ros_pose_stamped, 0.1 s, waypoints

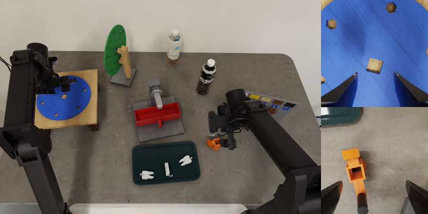R 335 -240 105, 16 13 -98, 99 -2 16, 79. L 475 396 159, 20 2 -98, 14 -99 0, 44. Camera 1 3 873, 50 -1 -87, 0 -100 1
right_pose: {position: {x: 0.3349, y: -0.2404, z: 0.1053}, orientation: {x: 0.707, y: 0.700, z: 0.101, w: 0.011}}
right_gripper: {position: 0.0793}
left_pose: {position: {x: 0.4755, y: 0.3957, z: 0.1591}, orientation: {x: -0.993, y: -0.068, z: -0.099, w: 0.005}}
left_gripper: {position: 0.0444}

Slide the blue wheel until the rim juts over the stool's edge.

right_pose: {position: {x: 0.3177, y: -0.2421, z: 0.1034}, orientation: {x: 0.664, y: 0.747, z: 0.028, w: -0.002}}
right_gripper: {position: 0.0796}
left_pose: {position: {x: 0.4754, y: 0.3959, z: 0.1590}, orientation: {x: -0.992, y: -0.070, z: -0.101, w: 0.008}}
left_gripper: {position: 0.0441}
